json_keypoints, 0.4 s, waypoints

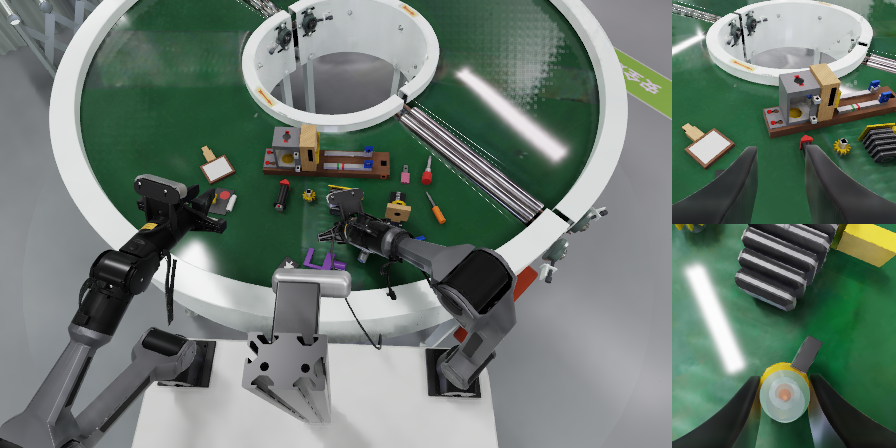R 313 -55 43, 48 15 -87, 30 -95 0, 28. L 254 224 278, 89 -25 -39, -27 -96 1, 28. Camera -145 -39 921, 47 1 -88, 4 -100 1
{"right": {"points": [255.5, -72.5, 147.1, 305.7, -31.8, 43.1, 320.1, -77.8, 43.2]}, "left": {"points": [147.2, 254.5, 324.8, 247.2, 201.2, 278.6, 260.1, 247.8, 278.1]}}

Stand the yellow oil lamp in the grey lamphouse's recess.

{"right": {"points": [252.5, -76.0, 173.2, 311.8, -43.7, 73.5, 321.1, -61.6, 75.3]}, "left": {"points": [159.8, 239.0, 321.3, 258.1, 183.4, 273.8, 274.7, 229.7, 279.9]}}
